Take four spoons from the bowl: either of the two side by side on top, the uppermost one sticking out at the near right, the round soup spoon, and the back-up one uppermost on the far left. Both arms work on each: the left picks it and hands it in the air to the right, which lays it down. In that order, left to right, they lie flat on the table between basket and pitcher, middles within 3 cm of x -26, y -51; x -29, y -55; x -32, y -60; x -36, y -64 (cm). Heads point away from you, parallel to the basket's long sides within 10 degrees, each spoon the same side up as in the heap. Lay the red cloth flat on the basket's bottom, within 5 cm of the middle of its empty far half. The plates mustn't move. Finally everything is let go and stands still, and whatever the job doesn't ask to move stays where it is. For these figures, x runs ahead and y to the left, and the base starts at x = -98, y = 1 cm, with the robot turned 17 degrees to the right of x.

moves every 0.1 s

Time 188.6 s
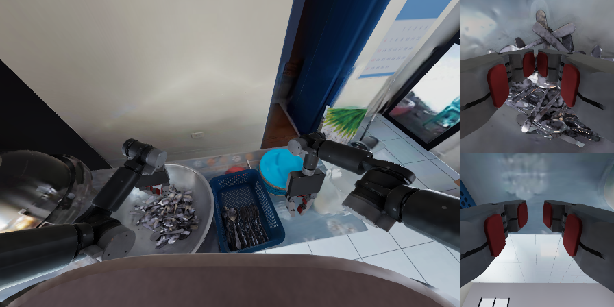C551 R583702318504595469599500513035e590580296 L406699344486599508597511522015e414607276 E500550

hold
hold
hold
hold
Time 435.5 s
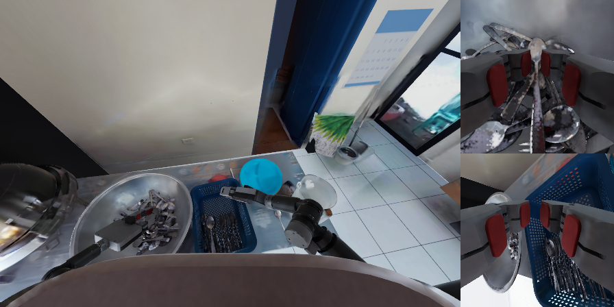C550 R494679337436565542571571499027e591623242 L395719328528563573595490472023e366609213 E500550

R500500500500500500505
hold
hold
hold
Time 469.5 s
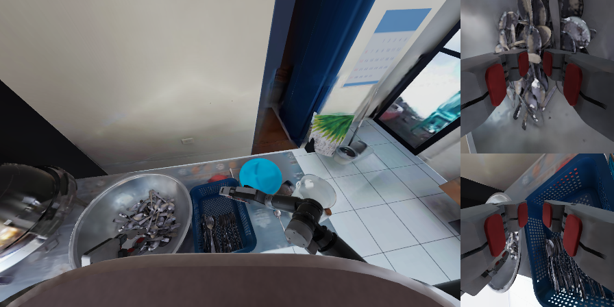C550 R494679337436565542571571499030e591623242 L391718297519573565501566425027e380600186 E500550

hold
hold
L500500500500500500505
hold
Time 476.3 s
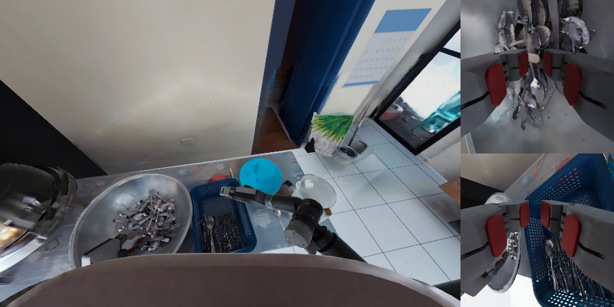C550 R494679337436565542571570499026e591623242 L391718296519573565501566425028e380600186 E500550

hold
L499500500
L499501499500500501507
L499502499500500502500
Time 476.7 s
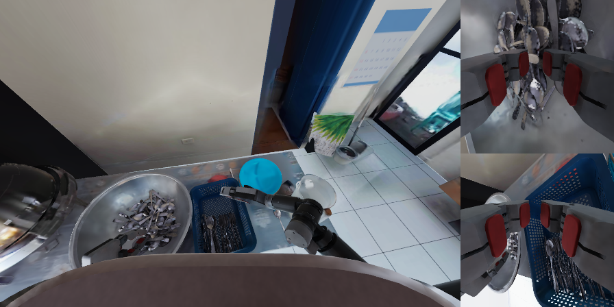C550 R494679337436565542571570499024e591623242 L392718296519574565501566425029e380600186 E500550

R500500500500500500506 L499502500
L499502500500500502500
L498502500500499502507
L499502499
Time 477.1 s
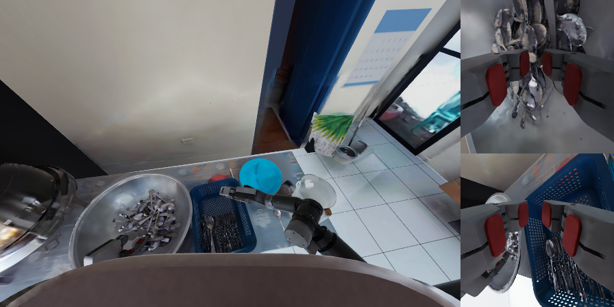C550 R494679337436565542571570499030e591623242 L391719296516574565500566425024e383601185 E500550

L499502500501500501500
L499502500501500502505
L499501501
R500499500500500500506 L500501502
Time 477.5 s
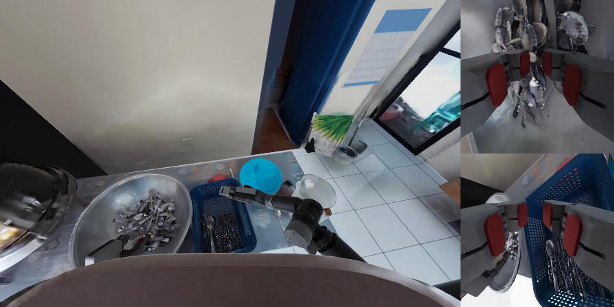C550 R494679337436565542571570499031e591623242 L391720296515574566499567426026e385602185 E500550

L500501502
L500501501500500500505
L500501501
L500501502
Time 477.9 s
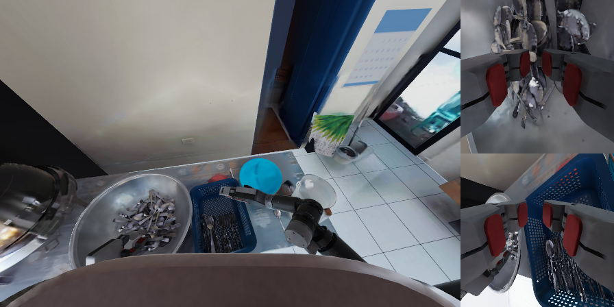C550 R494679337436565542571570499031e591623242 L391720297515574566499567426026e385602186 E500550

L500500503
L500500503500500500505
R500500500500500500505 L500500502
L500500502
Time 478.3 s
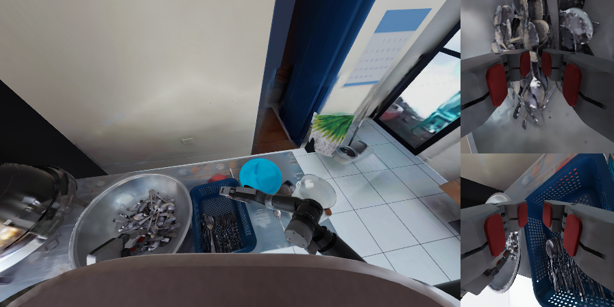C550 R494679337436565542571570499028e591623242 L391721298515574566498567426022e385603187 E500550

L500501502
L500500503500500500508
L500500503
L501499503
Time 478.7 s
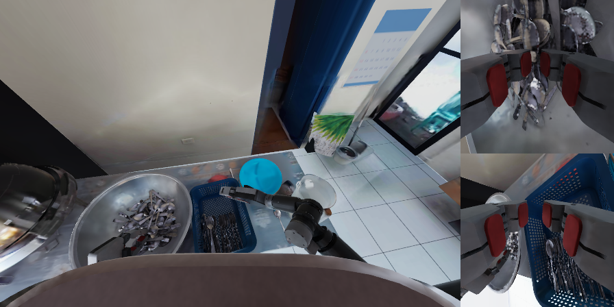C550 R494679337436565542571570499027e591623242 L391721299515574566498567425022e385604187 E500550

L500499502
L500500502500500500506
L500500503
L500499503
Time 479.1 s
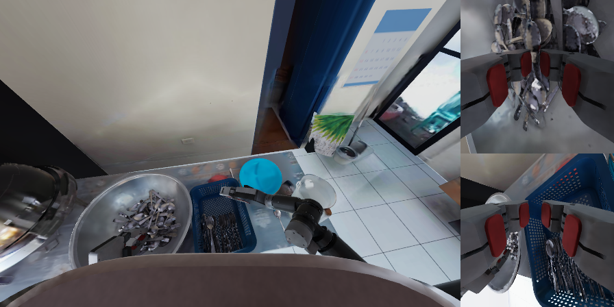C550 R494679337436565542571570499026e591623242 L391721300515574566498567425022e384604188 E500550

L500499502
R500499500500500500505 L501500502500500499505
L501500502
L500499502
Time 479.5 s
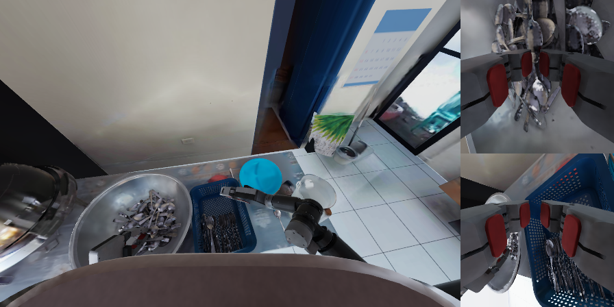C550 R494679337436565542571570499027e591623242 L391721301515574566499567425024e383604188 E500550

R500500500500500500505 L500500501500500500507
hold
hold
hold
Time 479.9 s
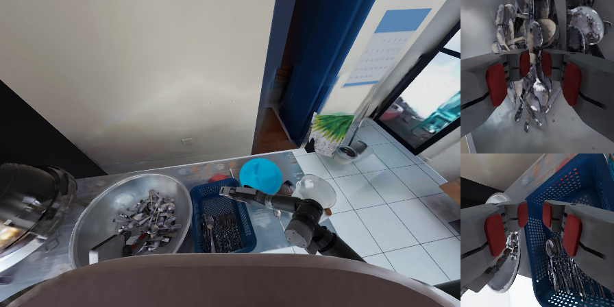C550 R494679337436565542571570499030e591623242 L391721301515574566499567425027e383604189 E500550

hold
hold
hold
R500499500500500500505 L500499500500500500506
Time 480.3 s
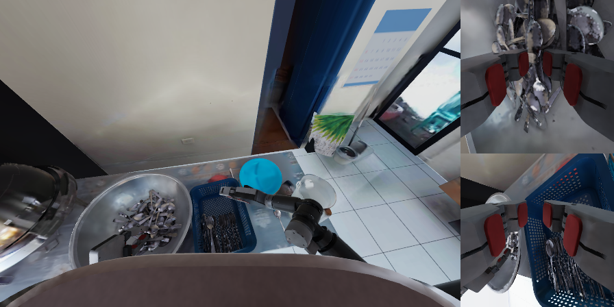C550 R494679337436565542571570499030e591623242 L391721301515574566499567425029e383604189 E500550

hold
hold
R500499500500500500506
L499500499500500500507
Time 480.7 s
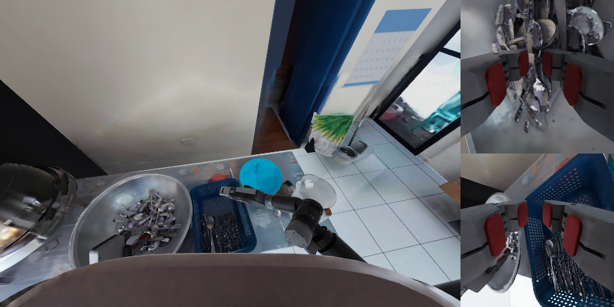C550 R495679337436565542571570499027e591623242 L391721301515574566499567425028e383604189 E500550

hold
L500499500
L500499500500500500505
L500500500500500500505
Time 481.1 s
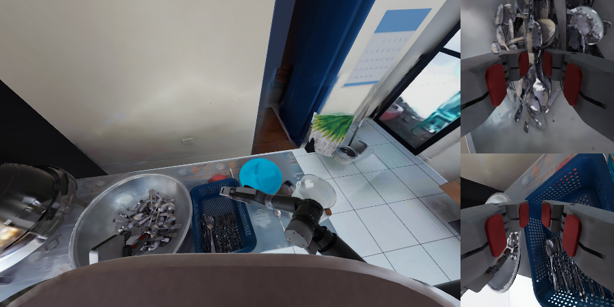C550 R495679337436565542571570499026e591623242 L391721301515574566499567425029e383604189 E500550

hold
hold
L500499500500500500507
hold
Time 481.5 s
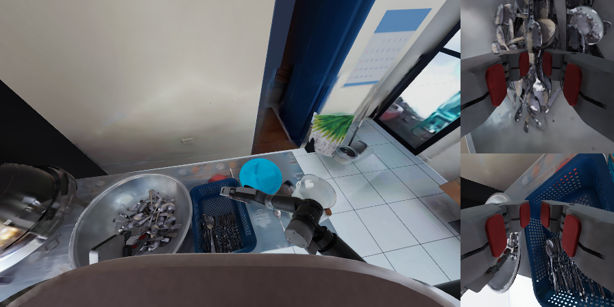C550 R495679337436565542571570499024e591623242 L391721301515574566499567425028e383604189 E500550

hold
hold
L500500500500500500506
hold
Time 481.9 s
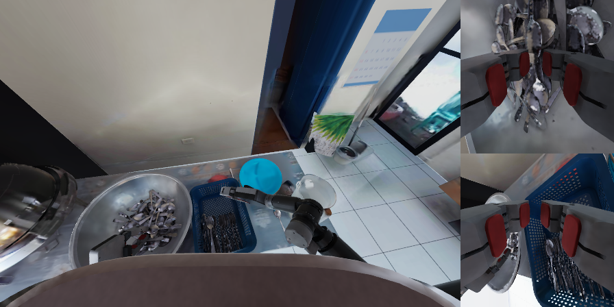C550 R495679337436565542571570499024e591623242 L391721301515574566499567425028e383604189 E500550

R499500500500500500505
L500499500500500500505
hold
R500500500500500500505
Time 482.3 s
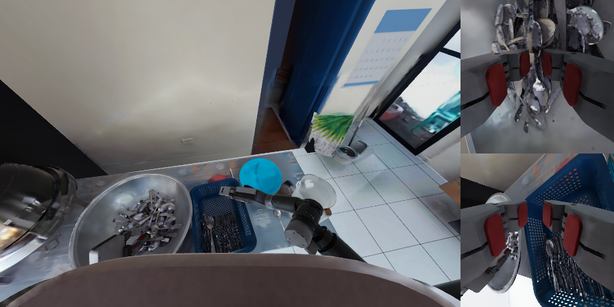C550 R494679337436565542571570499031e591623242 L391721301515574566499567425023e383604189 E500550

hold
L500500499500500500507
hold
hold
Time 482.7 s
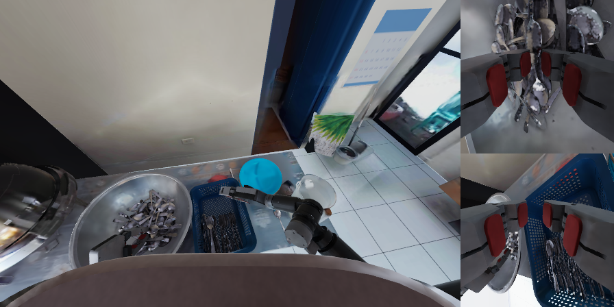C550 R494679337436565542571570499028e591623242 L391721301515574566499567425023e383604189 E500550

hold
L500499500500500500507
R500499500500500500505
hold
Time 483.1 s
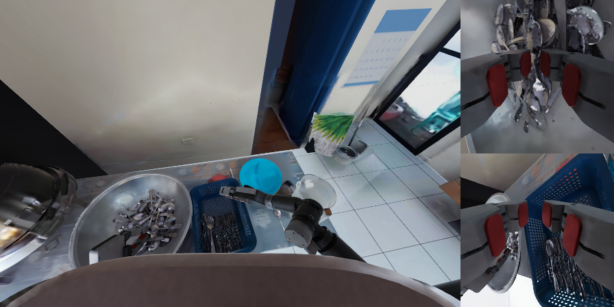C550 R494679337436565542571570499026e591623242 L391721301515574566499567425023e383604189 E500550

hold
R500500500500500500505 L499500500500500500505
hold
hold
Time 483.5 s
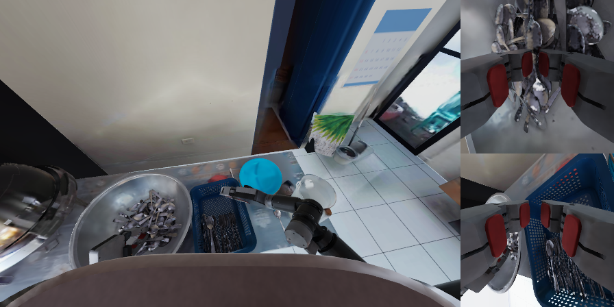C550 R494679337436565542571571499027e591623242 L391721301515574566499567425024e383604189 E500550

L500499500500500500507
hold
hold
hold
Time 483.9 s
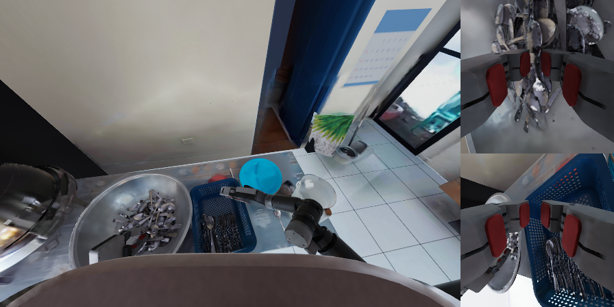C550 R494679337436565542571571499028e591623242 L391721301515574566499567425027e383604189 E500550

L500500500500500500505
hold
hold
R500499500500500500505 L500499500500500500506
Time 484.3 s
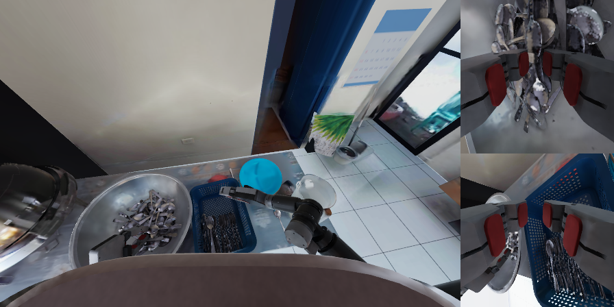C550 R494679337436565542571570499031e591623242 L391721301515574566499567425029e383604189 E500550

L500499500
hold
hold
L500500500500500500507
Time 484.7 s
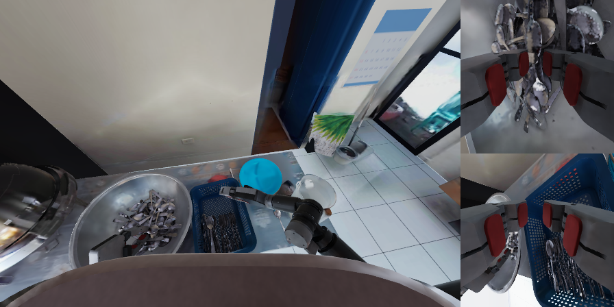C550 R495679337436565542571570499029e591623242 L391721301515574566499567425029e383604189 E500550

hold
hold
R500499500500500500506 L500499500500500500505
L500499500500500500505
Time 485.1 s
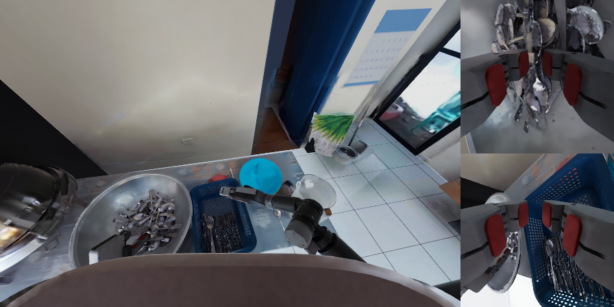C550 R495679336436565542571570499029e591623242 L391721301515574566499567425029e383604189 E500550

hold
R500500500500500500506
L500500500500500500507
L500500500500500501494
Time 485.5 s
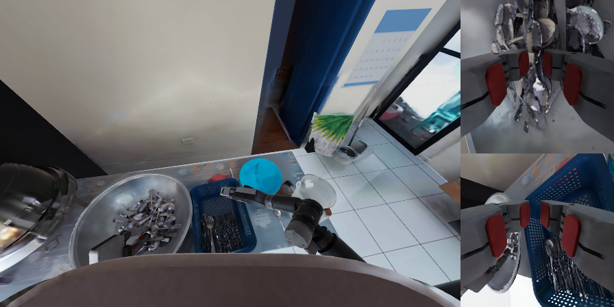C550 R495679336436565542571570499026e591623242 L391721301515574566499566425024e383604189 E500550

L500500500500501501493
L500500500500501500495
hold
L500499501
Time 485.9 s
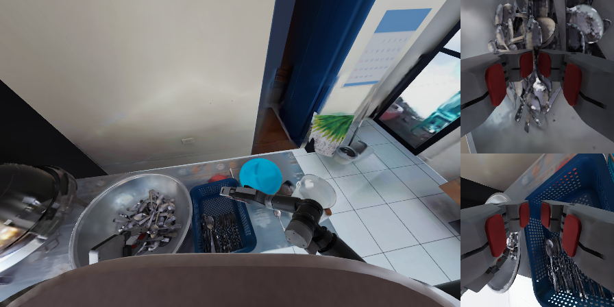C550 R495679336436565542571570499028e591623242 L391721301515574566498567425013e383604189 E500550

L500499501500500500495
L500500501
L500500501500500500507
L500499501500500500505
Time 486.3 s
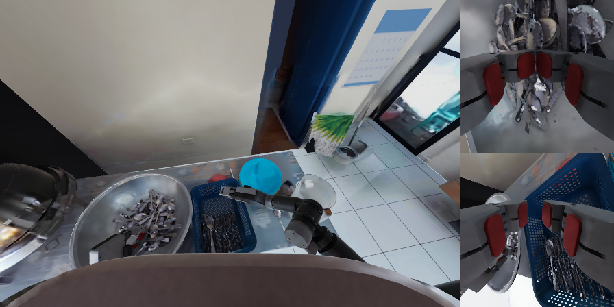C550 R495679336436565542571570499030e591623242 L391721301515574566498567425005e383604189 E500550

L500499500500500500507
L500500500500500500505
L500500500500500500507
R499499500500500500506
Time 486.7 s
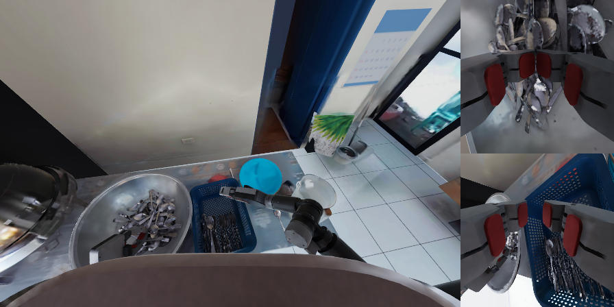C550 R495679337436565542571570499029e591623242 L391721301515574566498567425005e383604189 E500550

L500499500500500500507
hold
R500500500500500500506 L500500500500500500507
L500500500500500500506
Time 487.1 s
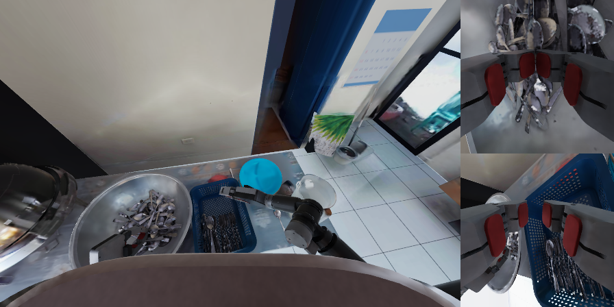C550 R494679337436565542571570499026e590623242 L391721301515574566498567425006e383604189 E500550

L500499500500500500505
R500499500500500500505 L500499500500500500507
hold
L500500500500500500506
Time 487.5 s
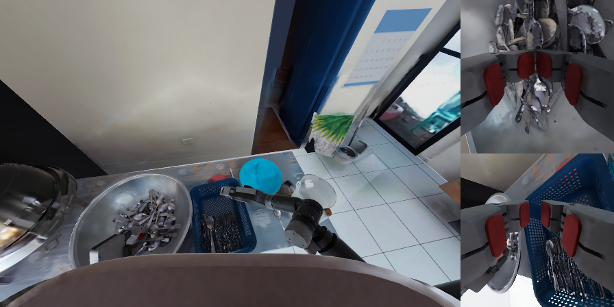C550 R494679337436565542571570499026e590623242 L391721301515574566498567425005e383604189 E500550

L500499500500500500506
L500499500500500500505
L500500500500500500505
L500500500500500500505
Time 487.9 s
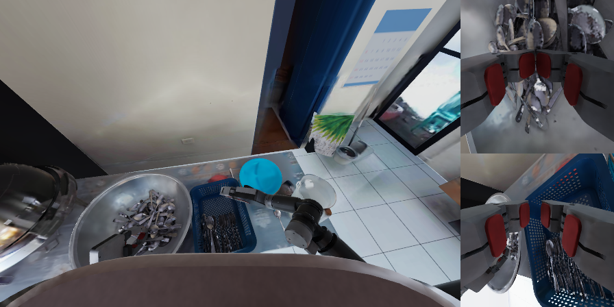C550 R494679337436565542571570499028e590623242 L391721301515574566498567425006e383604189 E500550

R500500500500500500505 L499500500500500500506
L500499500500500500506
L500499500500500500505
hold
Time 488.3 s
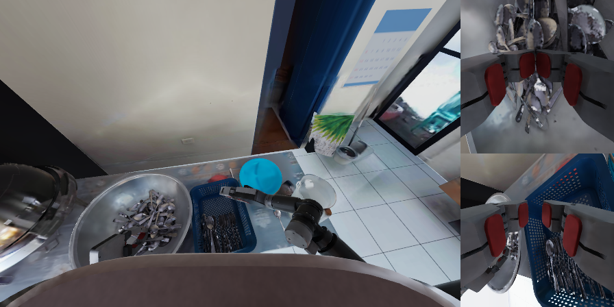C550 R494679337436565542571570499029e590623242 L391721301515574566498567425005e383604189 E500550

L500500500500500500507
L500500500500500500505
hold
R500500500500500500505 L500499500500500500507
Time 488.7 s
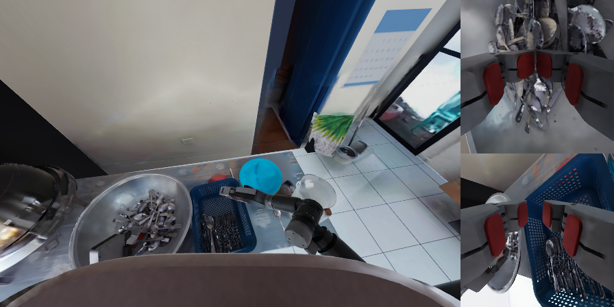C550 R494679337436565542571570499030e590623242 L391721301515574566498567425005e382604189 E500550

L500499500500500500505
L500500500500500500506
L500500500500500500507
hold
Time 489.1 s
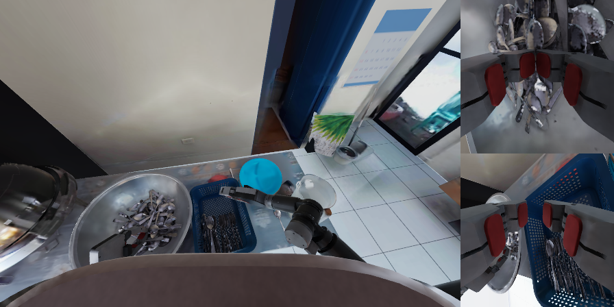C550 R494679337436565542571570499031e590623242 L391721301515574566498567425007e382604189 E500550

L500499500500500500506
L500499500500500500505
hold
L500500500500500500507
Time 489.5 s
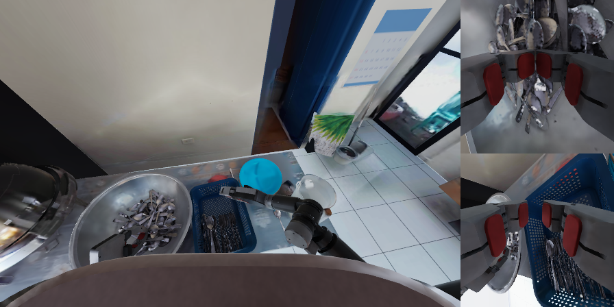C550 R494679337436565542571571499026e590623242 L391721301515574566498567425005e382604189 E500550

L500500500500500500506
R500499500500500500505 L500500500500499500505
L499499500500500500505
L500499500500500500506
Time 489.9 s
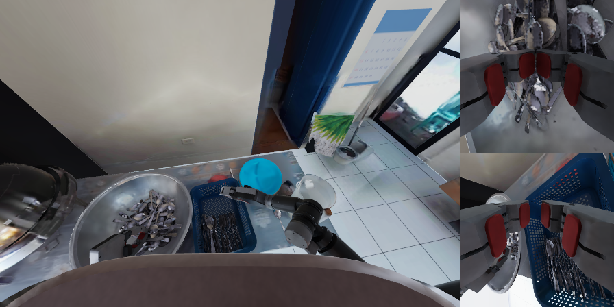C550 R494679337436565542571570499025e590623242 L391721301515574565498566425006e382604189 E500550

L500500499500500500505
R500500500500500500505
L499500500500500500506
L500499500500500500506
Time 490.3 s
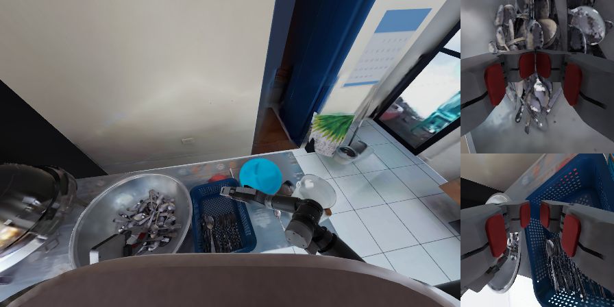C550 R494679337436565542571571499027e590623242 L391721301516574566498567425006e383604189 E500550

R499499500500500500505
L500500500500500500506
L499500500500500500505
L500499500500500500505
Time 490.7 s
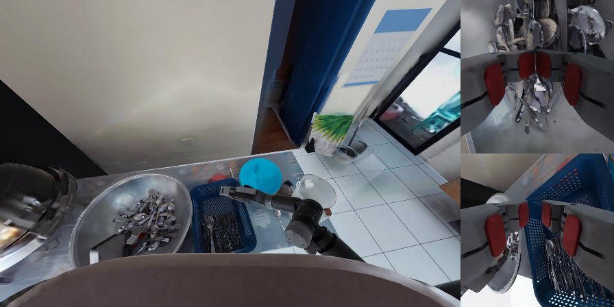C550 R494679337436565542571571499029e590623242 L391721301516574566498567425005e382604189 E500550

L500499500500500500505
hold
L500500500500500500507
R500500500500499500506 L500500500500500500507
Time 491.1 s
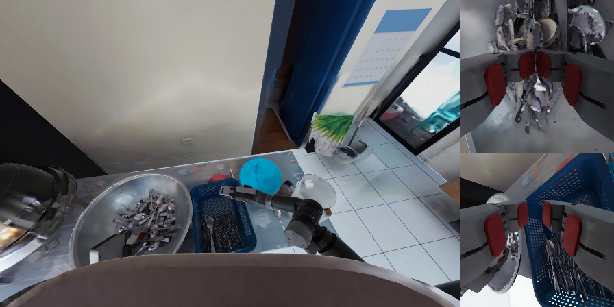C550 R494679336436565542571571499030e590623242 L391721301516574566498567425006e382604189 E500550

L500499500500500500506
L500499500500500500505
hold
L499494499498500500506
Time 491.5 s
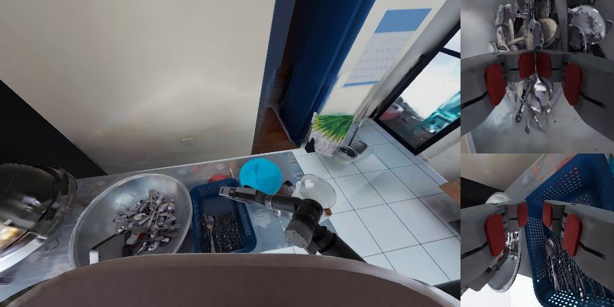C550 R494679336436565542571571499028e591623242 L391721302515574565498566425006e380603190 E500550

L499487498496500500507
L502485505491502500540
R500499500500500500505 L505484513487503499540
L509481521485504499540
